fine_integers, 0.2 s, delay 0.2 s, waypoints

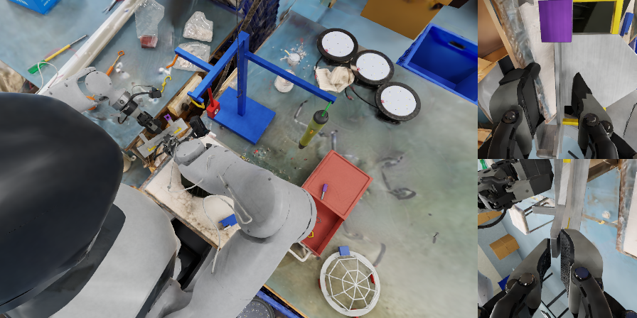R 298 168 212, 7 74 -66, -18 -65 -74, 8. L 327 270 142, 6 -71 -70, -15 -70 69, 25. Camera 190 -218 992, 25 18 -95, 58 -81 0
29827,16801,21218,-22838,2407,75,816,32747,27043,14190,23517,-1529,1476,2525

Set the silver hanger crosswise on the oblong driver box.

29791,16836,21259,-22849,2409,66,0,32620,26688,14121,23429,-1596,1542,2550
